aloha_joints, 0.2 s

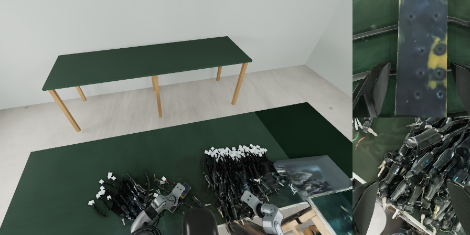R joints 5 -64 -46 -39 22 61 77, 214 -242 174, 49 41 -77, 74 -66 11, 70. L joints -52 48 -38 -11 -74 64 18, 302 70 25, 42 -37 -83, -65 -76 1, 66. Camera -61 77 1102, 68 0 -73, -2 -100 -2
[-0.906, 0.841, -0.665, -0.191, -1.284, 1.125, 0.307, 0.81, 0.079, -1.115, -0.811, -0.682, 0.382, 1.071, 1.345, 0.86]

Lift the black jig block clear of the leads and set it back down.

[-0.907, 0.839, -0.679, -0.187, -1.266, 1.118, 0.295, 0.32, -0.173, -1.378, -0.436, -0.532, 0.421, 0.917, 1.321, 0.78]
